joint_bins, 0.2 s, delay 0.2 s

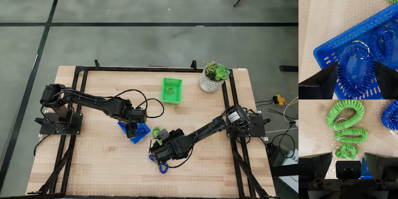R joints 24 120 84 -45 35 77, -80 -46 43, 47 32 -82, -58 81 -2, 58. L joints -4 100 71 -52 -11 -15, -1 109 92, 17 -17 -97, -97 -21 -13, 41. Camera -308 18 1030, 42 1 -91, 2 -100 0

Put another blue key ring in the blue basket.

125 129 128 132 128 125 183 128 132 123 136 128 128 0
